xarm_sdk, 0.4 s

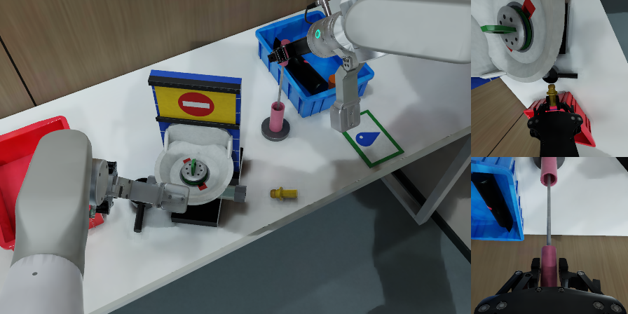R 674 -122 230, 67 3 -74, -5 100 0, 21. L 640 242 87, 43 -18 -88, -73 51 -46, 16. Camera 151 252 830, 50 -26 -83, -46 -89 0
right.set_servo_cartesian([674.3, -122.2, 229.7, 179.9, 41.9, -177.4])
right.set_gripper_position(256)
left.set_servo_cartesian([639.6, 242.4, 86.8, -152.4, 5.0, -122.2])
left.set_gripper_position(188)

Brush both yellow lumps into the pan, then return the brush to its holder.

right.set_servo_cartesian([673.5, -121.8, 226.5, 180.1, 41.9, -177.3])
right.set_gripper_position(0)
left.set_servo_cartesian([639.6, 242.4, 86.8, -152.4, 5.0, -122.1])
left.set_gripper_position(0)
